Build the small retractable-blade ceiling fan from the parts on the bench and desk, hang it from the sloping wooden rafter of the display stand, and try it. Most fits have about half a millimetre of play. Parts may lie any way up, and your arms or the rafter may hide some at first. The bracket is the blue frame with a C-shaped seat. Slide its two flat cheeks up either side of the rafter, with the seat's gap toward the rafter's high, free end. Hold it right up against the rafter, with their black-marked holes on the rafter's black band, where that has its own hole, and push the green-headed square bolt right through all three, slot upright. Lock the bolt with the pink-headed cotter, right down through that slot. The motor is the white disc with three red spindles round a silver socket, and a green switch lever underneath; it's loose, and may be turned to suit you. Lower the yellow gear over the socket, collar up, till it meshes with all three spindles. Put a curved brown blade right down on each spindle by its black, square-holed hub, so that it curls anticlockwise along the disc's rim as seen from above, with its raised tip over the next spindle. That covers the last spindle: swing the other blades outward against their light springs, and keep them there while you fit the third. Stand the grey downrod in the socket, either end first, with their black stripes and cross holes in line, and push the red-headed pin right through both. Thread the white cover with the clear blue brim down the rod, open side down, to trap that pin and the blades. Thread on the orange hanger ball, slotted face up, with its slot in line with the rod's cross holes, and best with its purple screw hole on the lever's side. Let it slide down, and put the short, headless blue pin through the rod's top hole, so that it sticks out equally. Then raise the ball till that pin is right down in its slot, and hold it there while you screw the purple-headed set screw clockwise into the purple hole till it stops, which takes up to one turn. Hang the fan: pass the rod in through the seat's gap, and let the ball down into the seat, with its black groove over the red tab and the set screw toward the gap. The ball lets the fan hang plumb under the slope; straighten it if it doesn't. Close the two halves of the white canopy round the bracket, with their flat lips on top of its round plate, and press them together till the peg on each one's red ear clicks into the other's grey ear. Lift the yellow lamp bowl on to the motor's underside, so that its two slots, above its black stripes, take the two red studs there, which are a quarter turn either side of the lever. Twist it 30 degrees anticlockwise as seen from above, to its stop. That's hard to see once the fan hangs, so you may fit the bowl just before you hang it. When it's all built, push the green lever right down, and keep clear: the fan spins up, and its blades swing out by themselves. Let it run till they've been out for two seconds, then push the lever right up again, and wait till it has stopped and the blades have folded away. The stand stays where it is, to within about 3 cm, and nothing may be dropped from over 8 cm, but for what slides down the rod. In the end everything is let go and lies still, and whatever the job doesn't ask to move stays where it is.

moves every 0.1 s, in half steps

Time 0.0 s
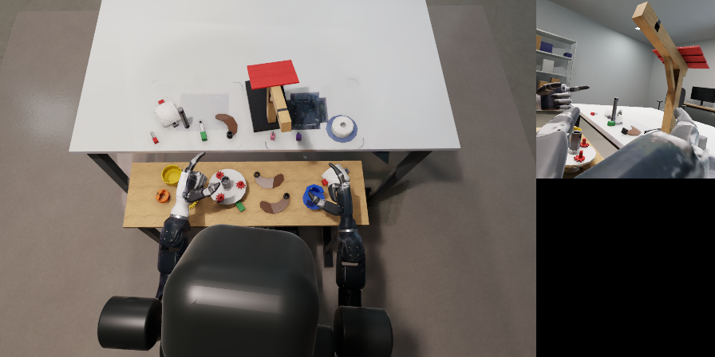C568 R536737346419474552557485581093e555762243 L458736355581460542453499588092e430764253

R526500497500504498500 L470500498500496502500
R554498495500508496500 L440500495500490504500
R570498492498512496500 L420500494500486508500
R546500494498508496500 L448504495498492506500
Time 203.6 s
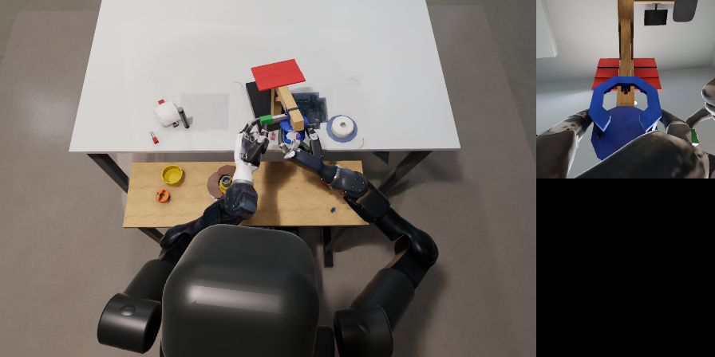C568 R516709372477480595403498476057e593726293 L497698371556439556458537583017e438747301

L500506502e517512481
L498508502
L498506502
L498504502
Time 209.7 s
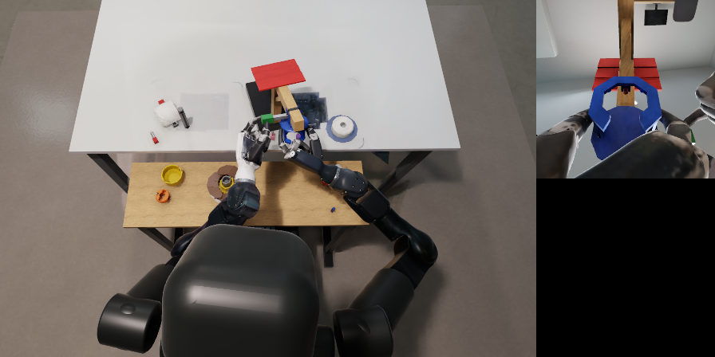C568 R516709372477480595403498476057e593726293 L498697372555438556457537583017e445750296

L502500500500502500518
L502500500500502500512
L496494498
L496494498
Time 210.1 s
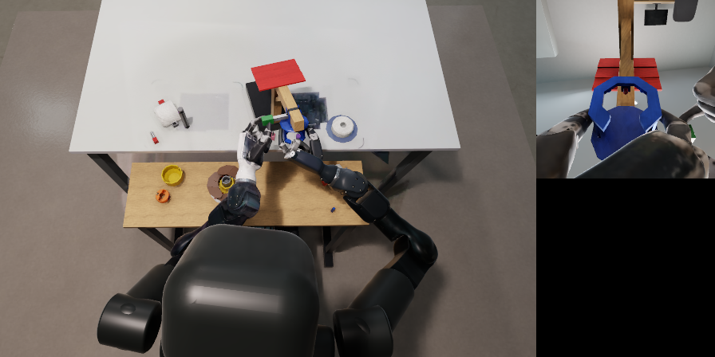C568 R516709372477480595403498476057e593726293 L499698372556439556458537583023e445750296

L496494498
L496496498
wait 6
R496500498
hold
hold
hold
hold
hold
L498498500499506510500
L496498502495514520500
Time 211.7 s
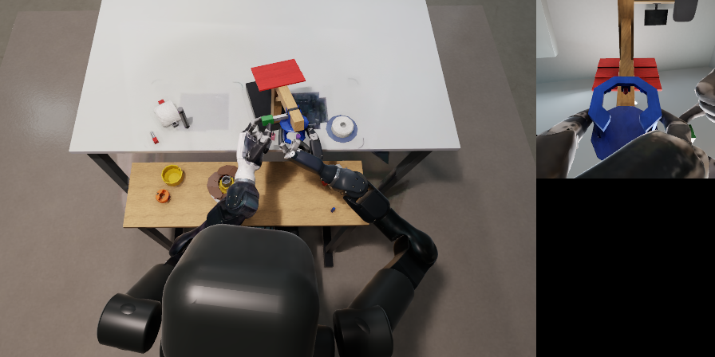C568 R516709372477480595403498476057e593726293 L499699372561442555460537584023e443750297

L496496500495518526500
L490490501499518526500
L490488503499518526500
L488488505499518526500e417446558
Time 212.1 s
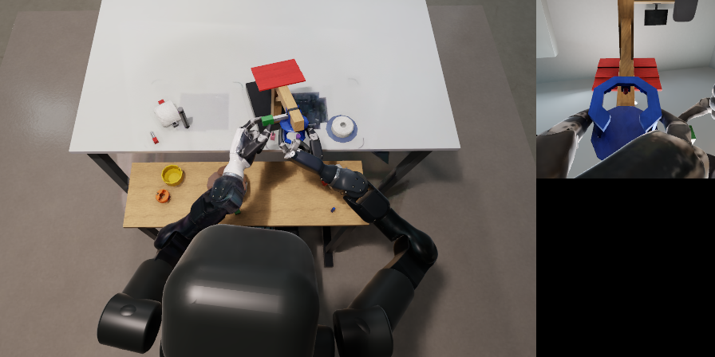C568 R516709372477480595403498476057e593726293 L499699371576456547467535588023e432745304

L490486503499518526500e413434563
L486486507502516530500
L486484507502516530500
L492486502501518528500e423410552
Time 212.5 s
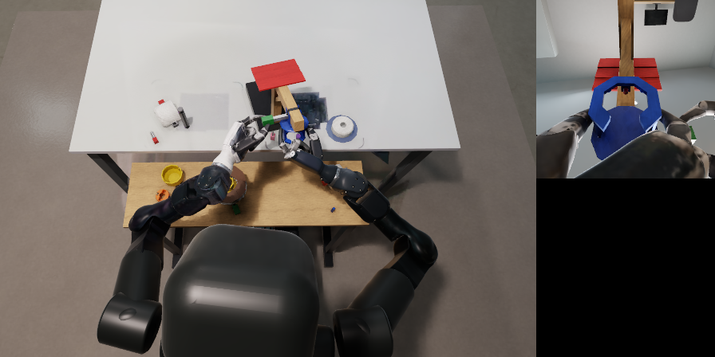C568 R516709372477480595403498476057e593726293 L499699371588471536474533591023e419734313

L490486505505510520500
L488484507506500508500
L498494502
hold
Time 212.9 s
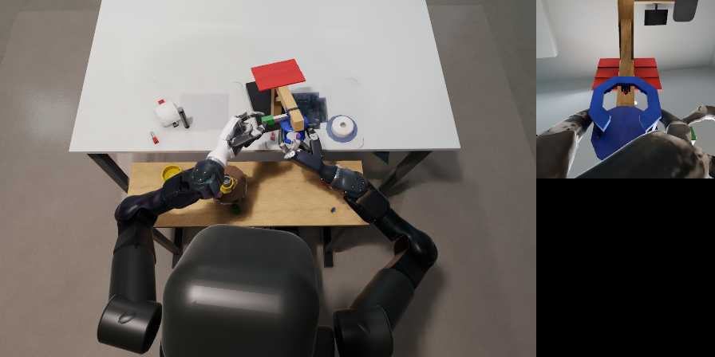C568 R516709372477480595403498476057e593726293 L497696372591475534474529592023e413727317

hold
hold
hold
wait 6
L500500500500500500473
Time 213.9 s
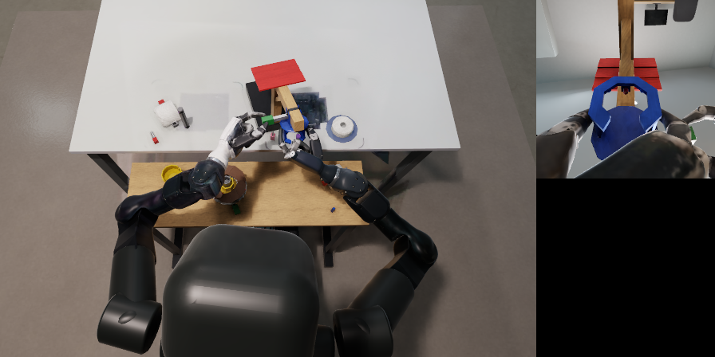C568 R516709372477480595403498476057e593726293 L498697372591475533474529592020e413727317

L500498500500500500473
L498498500500500500489
L498500500500500500489
L498500500500500500489
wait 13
R496500498 L500498504
R494500498 L500496506498500502490
R496500498 L504498508e489468517
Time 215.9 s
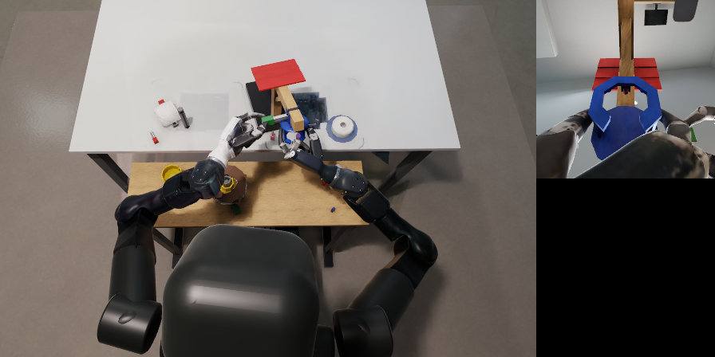C568 R516709372477480595403498476057e593726293 L498696372591475533475530592016e413726317

R496500498 L508498506e489462521
R494500498 L512494505
R496500498 L516496505
R496500498 L512496503
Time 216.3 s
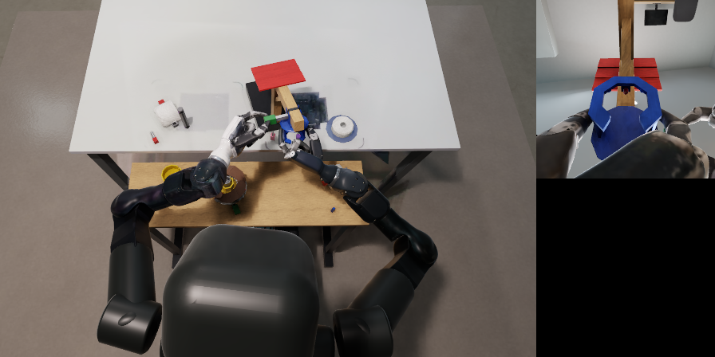C568 R516709372477480595403498476057e593726293 L499696372591476533474529592016e412722320

R496500498 L508496502e499482510
R496500498 L506498502e494482508
R496500498 L504496502
R496500498 L502496502
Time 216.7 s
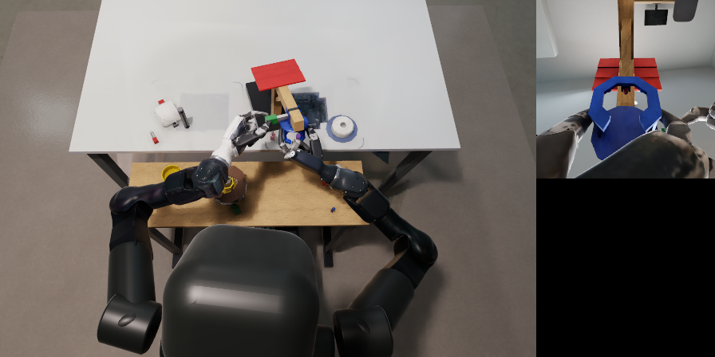C568 R516709372477480595403498476057e593726293 L500696372591476533474530592016e412720321

R496500498
R496500498
R494500498
R494500498
R496500498
R496500498
R496500498
R496500498
R494500498 L502500502
R494500498 L504500504
R496500498 L506500504
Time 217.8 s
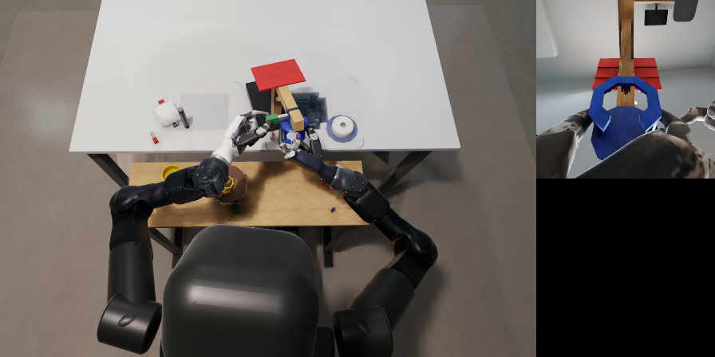C568 R516709372477480595403498476057e593726293 L501696373591476533474530592016e412719321

R496500498 L510502503e497468514
R496500498 L514502503e497464518
R496500498 L516498501
R494500498 L510498501
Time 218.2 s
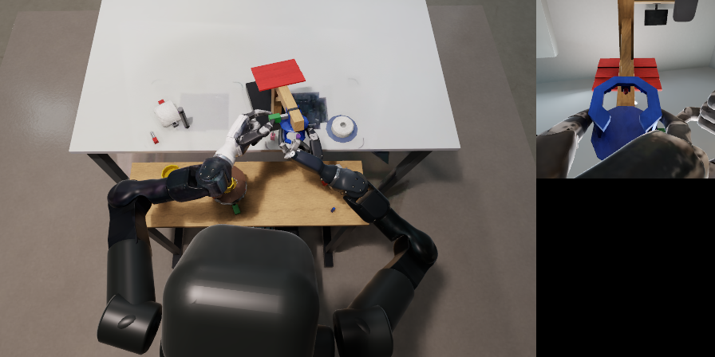C568 R516709372477480595403498476057e593726293 L502696373591476533474530592016e412715323

R494500498 L506500500
R496500498 L506500500
R496500498 L506500500e500490504
R496500498 L506500500e500492504
R496500498 L504500500
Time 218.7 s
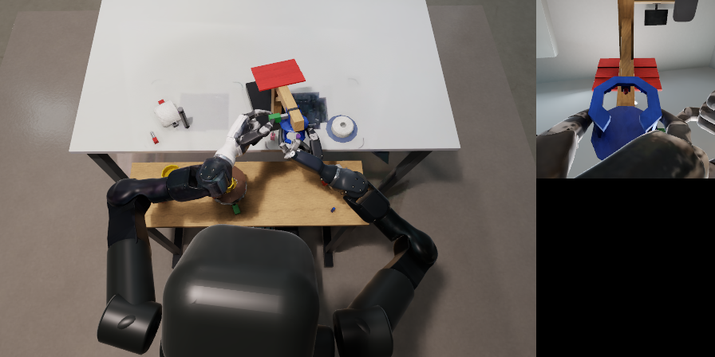C568 R516709372477480595403498476057e593726293 L502696373591475534474530592016e412714324

R496500498 L506500500
R496500498 L506500500
R496500498 L504502500
R496500498 L504502500
R496500498 L506502500
R494500498 L506502500
R496500498 L504502500
R496500498 L504502500
R496500498 L512502499
R494500498 L518502501
R496500498 L516502499
R496500498 L520502501
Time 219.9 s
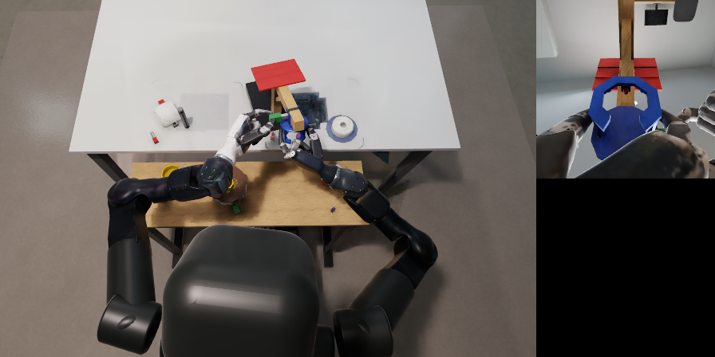C568 R516709372477480595403498477057e593726293 L503696373591475534473529592016e412714324

R494500498 L524502505e517486511
R494500498 L528502505e521484513
R492500498 L530502506
R488502497 L526502505
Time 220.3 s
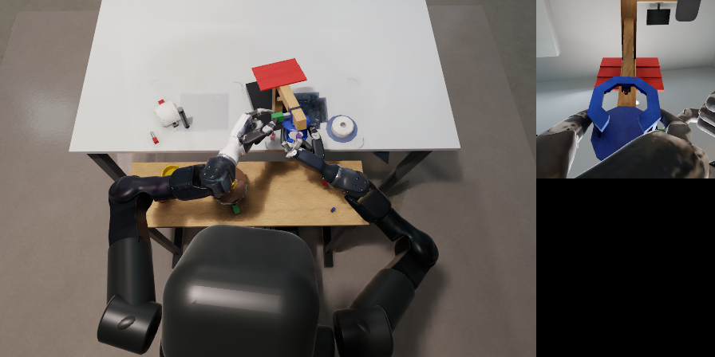C568 R518709373479480596402498478057e593726293 L504695374590475534473529592016e413713325

R486502495 L524504503
R484504493 L520504503
R482504493 L518506503
R481504491500494500490 L518506501
R481504491500494500490 L518506501
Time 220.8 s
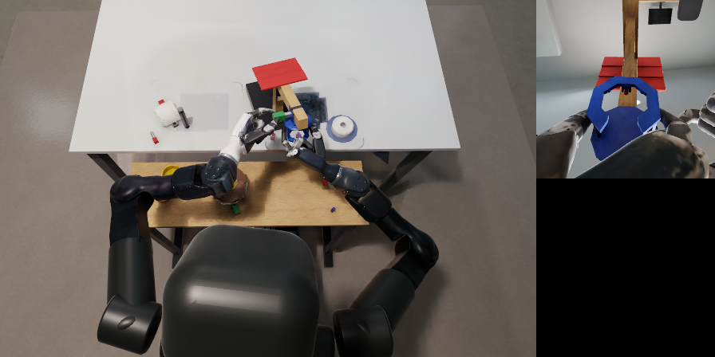C568 R518708374479480596402498479057e593726293 L505695374590474534473529592016e414712325

R481504491500494500490 L516506501
R479506491500494500490 L516506501
R479506491500494500490 L516506501
R479504491498494500490 L516506501
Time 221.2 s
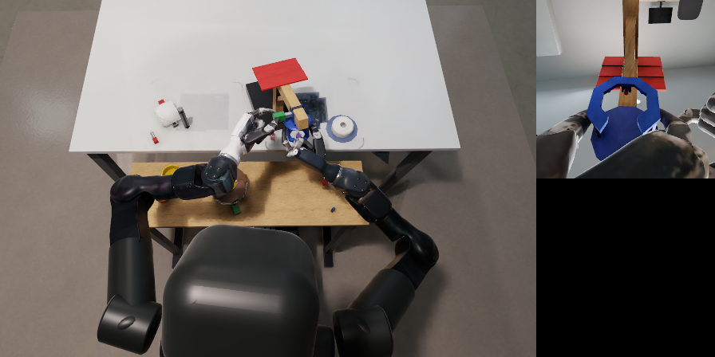C568 R519708373480479596402498479057e593726293 L505695374590475534473529592016e414712325

R479504491498494500490 L516506501
R479504491500494500490 L516506501
R479504491500494500490 L516506501
R479504491498494498490 L514506501
R479504491498494498490 L514506501
R479504491500494500490 L514506501
R478502491 L504504500
R476500493498496500490 L494504498498506500490
R467502490498500500490 L486504499498508500490
R461500490500502500490 L482504499500508502490
R459498488500502500490 L480504499500508502490
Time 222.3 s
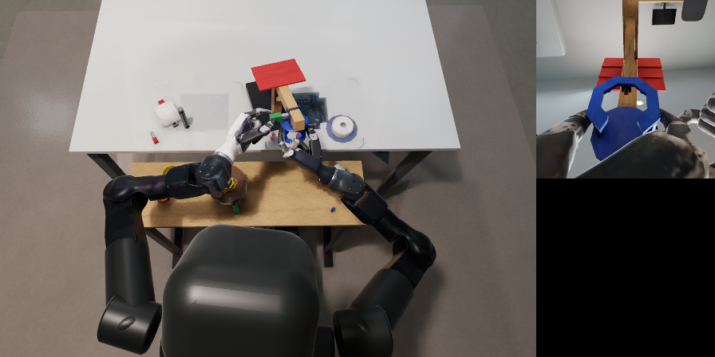C568 R516709373483480596402498482057e592728293 L502696374592475530478529593016e410711324

R461498488500502500490 L480504499500508500490
R461496490 L482504499498506500490
R463496490502500500490 L484502499498506500490e476484497
R467496490 L488502499e478484497
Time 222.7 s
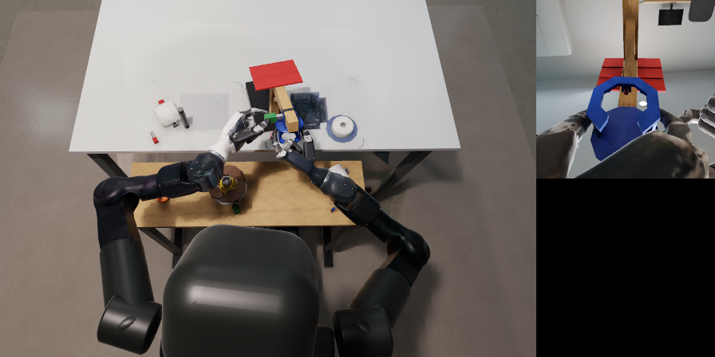C568 R513709372487480597401498486057e589729294 L499696373593475526481530594016e405710323

R467496490500498500490 L486500499500504502490
R465496490500500500490 L486500499500506502490
R465496490 L486502499
R472496492 L492502498
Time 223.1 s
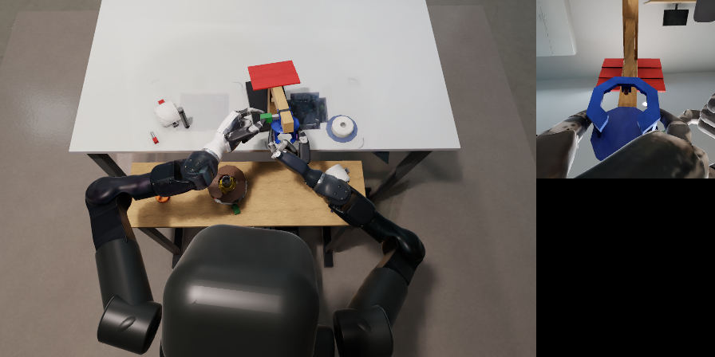C568 R510709372489481598401498489057e587731295 L497696373594476524484529594016e402708322

R478498491
R482498493
R482498493
R481498491
R481496491
R482498493
R482498493
R482498493
R482498493
R481498491
R481498491
R482498493
R486498495
R492498496
R496500498
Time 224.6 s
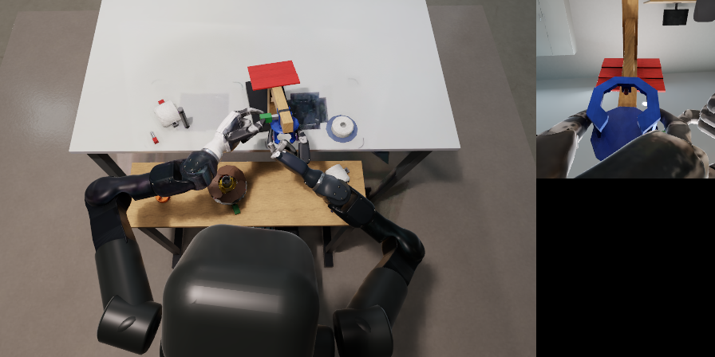C568 R510709372489480597401498488057e587731295 L497696373594476524484529594016e401708322

R498500498
hold
R496498498
R496498498
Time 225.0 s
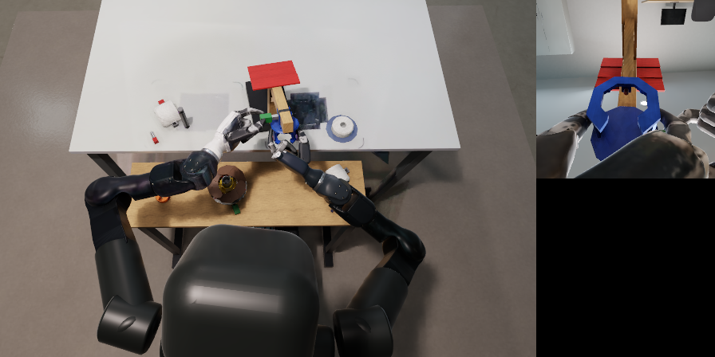C568 R510709372488480597401498487057e587730295 L497696373594476524484529594016e401708322

R496498498
R496500498
R496498498
R496498498
R496500498
R496500498
R496498498
R496498498
R496500498
R496500498
R496498498500498500522
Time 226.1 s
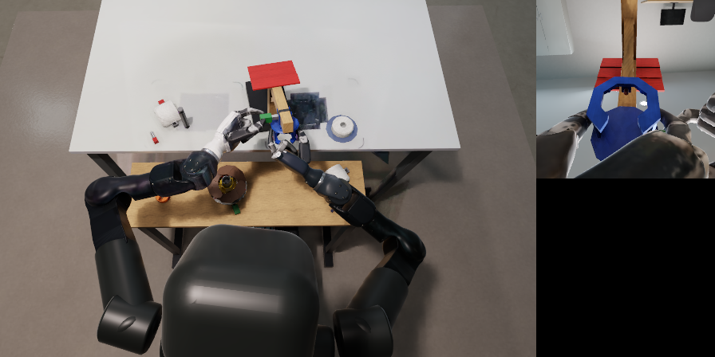C568 R510709372488480597401498487057e587730295 L497696373594476524484529594016e401708322

R496498498500498500522
R496500498500498500517
R502500502500502500505
R504500502
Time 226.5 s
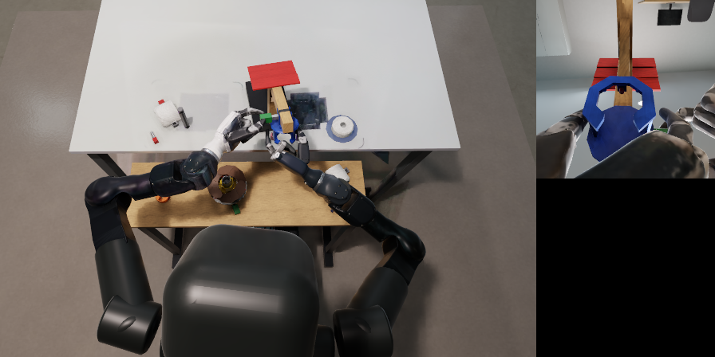C568 R509709371486480597401498485067e587730295 L497696373594476524484529594016e401708322

R504500502
R504500502
hold
hold
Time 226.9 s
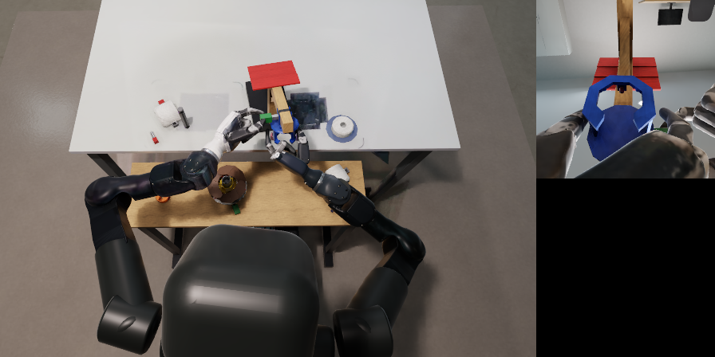C568 R509709371486480597401498486067e587730295 L497696373594476524484529594016e402708322

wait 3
L500500500500498500490
L502502498500494500490
L506500502
L510498501
L512496501
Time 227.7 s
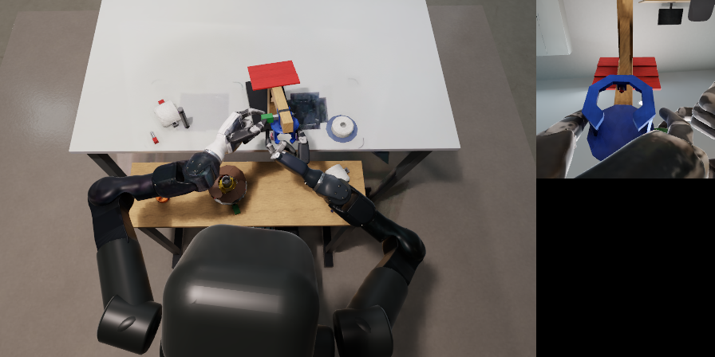C568 R509709371486480597401498486067e587730295 L498696373594476526482530594016e403708323

L510498501
L508498502
L504498500
hold
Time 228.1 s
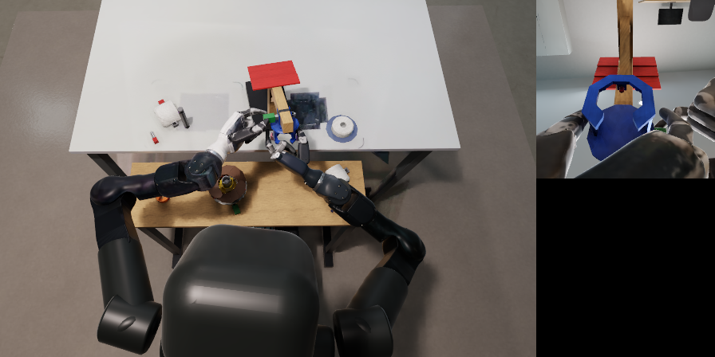C568 R509709371486480597401498486067e587730295 L499696373593476526482530594016e404709323

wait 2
L504498502
L506498502
L508498502
L508498502
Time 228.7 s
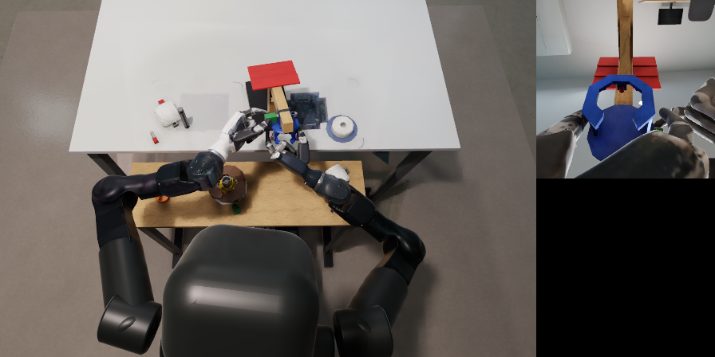C568 R509709371486480597401498486067e587730295 L500696374593476526482530594016e405709324

L508498500
L506498500
L508498500
L508498502
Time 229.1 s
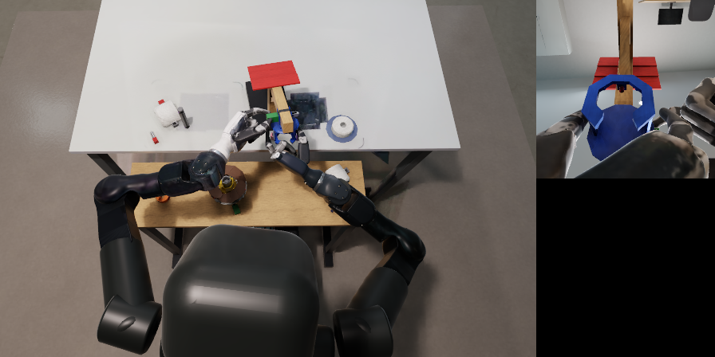C568 R509709371486480597401498486067e587730295 L501696374593476526482530594016e406709324

L506498502
L504498500
L504498500
L504498500
L504498500
L504498500
L504498500
L504498500
L504498500
L504498500
L504498500
L504498500
L504498500
L502498500
L500500500
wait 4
L500500500500500500518
L500500500500500500518
L500500500500500500512
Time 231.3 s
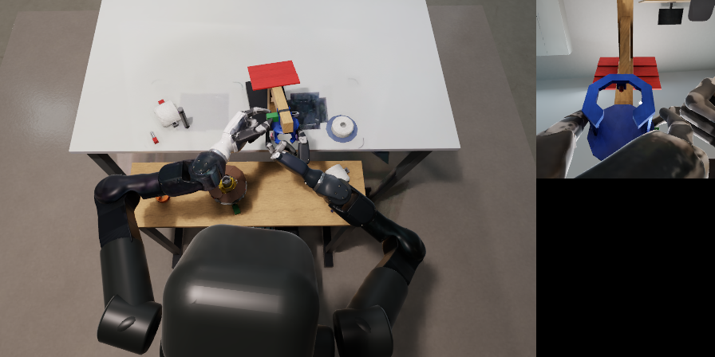C568 R509709371486480597401498486068e587730295 L501696374593476526482530594022e406709324

hold
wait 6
R503488482 L480504495
R504476466 L461510490
R503466450 L437516487504500494500
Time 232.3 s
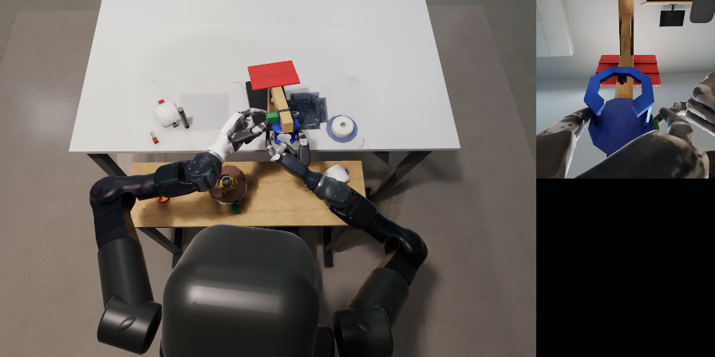C568 R509706368487481597401498487068e588730294 L498696373594475525483528594022e403709322

R503464440500500502500 L423522484505498490500
R505470448498502500500 L425528488501496490500
R499502448488508501495e518482499 L427520490505496486500
R493524442480514501495e506490502 L427506490513496479500
